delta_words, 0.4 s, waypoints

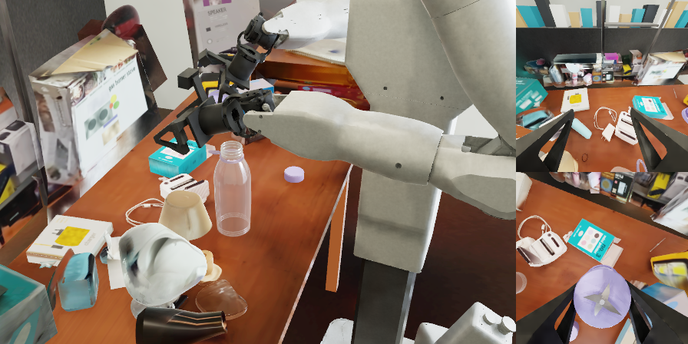R -94 622 1322, -50 86 2, -4 -4 100, 66. L -174 534 1013, -85 36 37, 39 -1 92, 89. Camera 792, 0 53 85, 100 0 0

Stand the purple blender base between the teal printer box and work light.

R left 98 down 18 away 88 tipnear 3 cw 25 close 40 L right 16 up 5 near 2 tipnear 1 cw 5 tipright 2
